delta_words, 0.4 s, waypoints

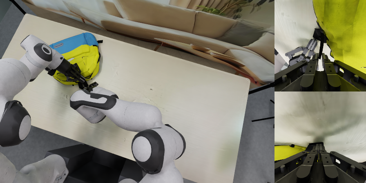R -313 978 255, -62 69 37, -53 -2 -85, 1. L -328 924 303, 57 75 -34, 12 33 94, 9. Camera 1003, 0 97 24, 100 0 0

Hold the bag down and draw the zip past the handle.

R left 3 down 7 away 5 tipaway 1 tipleft 1 close 1 L right 42 down 2 away 26 tipnear 1 ccw 10 tipright 3 close 9
